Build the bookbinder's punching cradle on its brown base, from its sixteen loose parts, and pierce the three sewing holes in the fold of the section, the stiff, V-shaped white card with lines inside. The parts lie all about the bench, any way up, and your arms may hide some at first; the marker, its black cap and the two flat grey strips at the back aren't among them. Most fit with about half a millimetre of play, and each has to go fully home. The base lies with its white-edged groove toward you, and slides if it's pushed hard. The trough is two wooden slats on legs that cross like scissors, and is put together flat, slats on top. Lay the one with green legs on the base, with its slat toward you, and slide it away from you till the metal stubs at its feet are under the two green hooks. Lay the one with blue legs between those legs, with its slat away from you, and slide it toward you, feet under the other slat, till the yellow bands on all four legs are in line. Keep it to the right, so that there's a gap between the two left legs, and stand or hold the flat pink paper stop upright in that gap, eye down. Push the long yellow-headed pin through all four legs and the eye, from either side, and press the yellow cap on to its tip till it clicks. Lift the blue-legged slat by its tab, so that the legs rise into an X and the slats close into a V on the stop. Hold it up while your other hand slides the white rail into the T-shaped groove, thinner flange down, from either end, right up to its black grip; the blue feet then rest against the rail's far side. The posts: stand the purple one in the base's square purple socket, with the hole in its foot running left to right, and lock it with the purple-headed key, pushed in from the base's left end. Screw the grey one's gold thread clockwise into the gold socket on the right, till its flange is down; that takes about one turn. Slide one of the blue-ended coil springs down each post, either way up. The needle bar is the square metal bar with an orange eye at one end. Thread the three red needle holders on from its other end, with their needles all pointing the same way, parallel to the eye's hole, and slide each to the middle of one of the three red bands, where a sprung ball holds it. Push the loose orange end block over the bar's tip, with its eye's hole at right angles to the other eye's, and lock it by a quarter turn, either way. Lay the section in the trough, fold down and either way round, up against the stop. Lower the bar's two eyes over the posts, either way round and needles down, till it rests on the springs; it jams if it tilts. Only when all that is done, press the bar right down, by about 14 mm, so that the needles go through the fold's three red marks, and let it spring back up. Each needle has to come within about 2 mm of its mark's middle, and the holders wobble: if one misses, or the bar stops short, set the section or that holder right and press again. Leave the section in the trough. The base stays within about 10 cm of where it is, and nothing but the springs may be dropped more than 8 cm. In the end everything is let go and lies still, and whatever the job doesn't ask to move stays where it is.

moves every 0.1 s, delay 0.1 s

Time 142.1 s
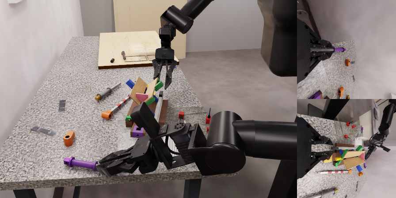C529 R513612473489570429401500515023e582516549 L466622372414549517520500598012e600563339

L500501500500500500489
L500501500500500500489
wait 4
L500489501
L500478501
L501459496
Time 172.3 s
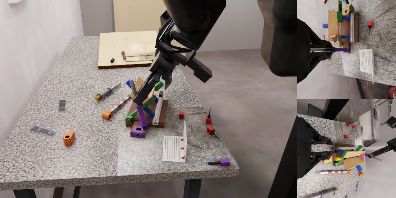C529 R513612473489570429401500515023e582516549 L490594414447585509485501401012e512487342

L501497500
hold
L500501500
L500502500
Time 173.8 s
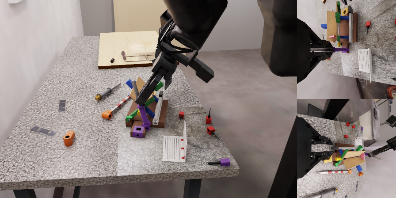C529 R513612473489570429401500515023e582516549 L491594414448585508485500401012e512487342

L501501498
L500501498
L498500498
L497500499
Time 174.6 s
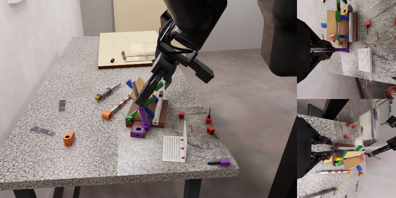C529 R513612473489570429401500515023e582516549 L491595413449585508485500401012e513487342

L499499505
L500499503
L502499502
L502499500
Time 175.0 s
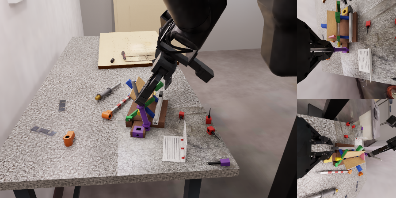C529 R513612473489570429401500515023e582516549 L491594414448585508485500401012e512487342

L503501498
L501501496
L498501496
L497500500
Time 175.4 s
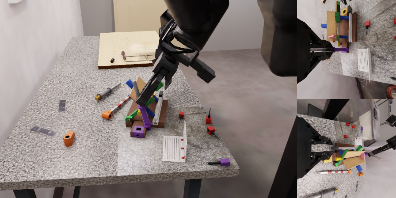C529 R513612473489570429401500515023e582516549 L492594413448585508485500401012e513487342

L497500503
L497501503
L498502502
L498503501
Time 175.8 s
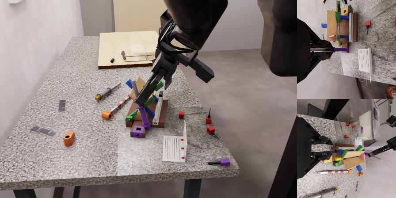C529 R513612473489570429401500515023e582516549 L491594414448585508485500401012e512487342

L498504500
L498503500
L498501500
L497500501
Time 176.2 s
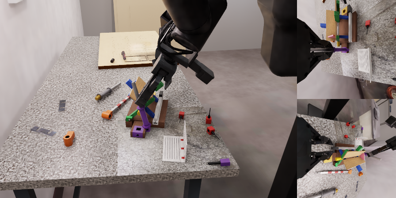C529 R513612473489570429401500515023e582516549 L492595414448585508484500401012e512488342

L497500501
L498500500
L498500500
L498500501
L498500501
L497500501
L497500501
L498500500
L498500500
L498500501
L499495501
L501489500
L499489501501496507490
L496492502501493513490
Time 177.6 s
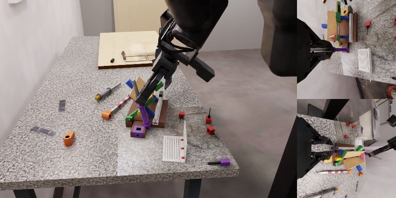C529 R513612473489570429401500515023e582516549 L491592414446584508486500401012e512488343

L503502501500493512490
L506505501500494512490
L505508501500496509490
L505511501500498505490
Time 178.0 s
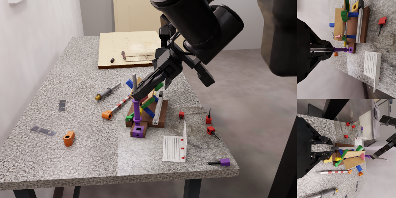C529 R513612473489570429401500515023e582516549 L489590414430571503497501400012e509494353

L502507500
L502505500
hold
hold
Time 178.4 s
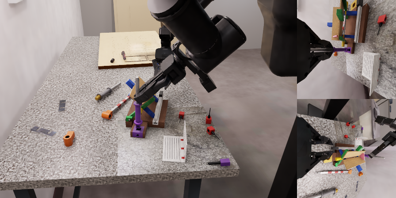C529 R513612473489570429401500515023e582516549 L490592414427569501498500400012e508499357

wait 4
L501501500
L502502499
L501502499
hold
hold
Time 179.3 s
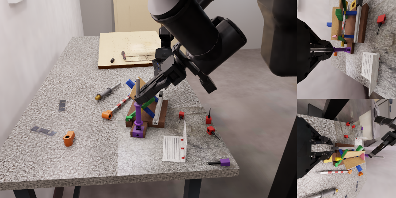C529 R513612473489570429401500515023e582516549 L490593414427569502498501400012e508499358

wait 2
L501501500
L501502500
L501503500
L500503500
L500503500
L500503500
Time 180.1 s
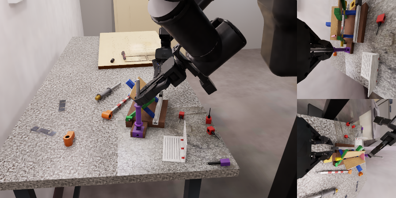C529 R513612473489570429401500515023e582516549 L490594414427569501498500400012e508500358

L501502500
hold
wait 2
L501502500
L501504500
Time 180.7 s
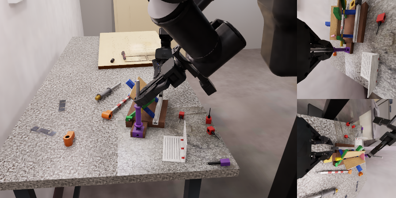C529 R513612473489570429401500515023e582516549 L490594414427568501499500400012e508501358

L501506500
L501507500
L501508500
L501508500
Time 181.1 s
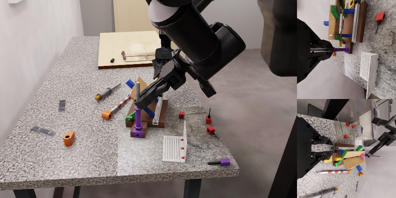C529 R513612473489570429401500515023e582516549 L490596414427568501499500400012e508502359

L501506500
L501503500
hold
hold
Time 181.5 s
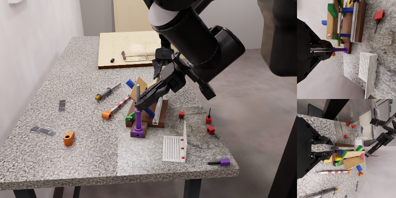C529 R513612473489570429401500515023e582516549 L490598414427568501499500400012e508504359

hold
L500500500500500499514
L500500500500500499514
L500500500500500500512
L500499499500500500505
hold
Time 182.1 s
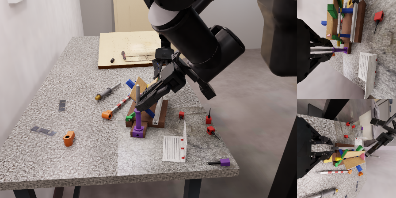C529 R513612473489570429401500515023e582516549 L491598414428569502498501400023e508504359

hold
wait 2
L503490499
L507481499
L508477500
